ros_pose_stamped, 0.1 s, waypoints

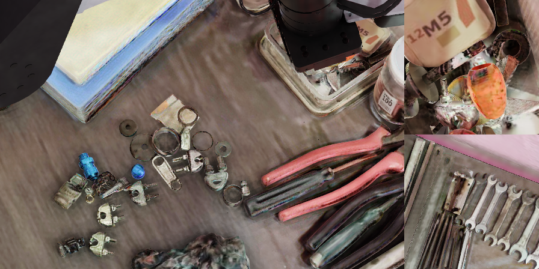R 277 -283 317, 46 -1 -89, -2 -100 0, 98. L 449 47 40, 19 -8 -98, -57 -82 -4, 17. Camera 53 -134 819, 29 25 -92, 63 -78 -1
right_pose: {position: {x: 0.2768, y: -0.2833, z: 0.3167}, orientation: {x: 0.972, y: -0.007, z: 0.236, w: 0.002}}
right_gripper: {position: 0.0982}
left_pose: {position: {x: 0.4492, y: 0.0471, z: 0.0401}, orientation: {x: 0.948, y: -0.302, z: 0.101, w: 0.009}}
left_gripper: {position: 0.0167}

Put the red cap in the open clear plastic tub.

right_pose: {position: {x: 0.2768, y: -0.2832, z: 0.3168}, orientation: {x: 0.972, y: -0.007, z: 0.236, w: 0.002}}
left_pose: {position: {x: 0.4648, y: 0.0473, z: 0.0476}, orientation: {x: 0.946, y: -0.299, z: 0.129, w: 0.005}}
left_gripper: {position: 0.0109}
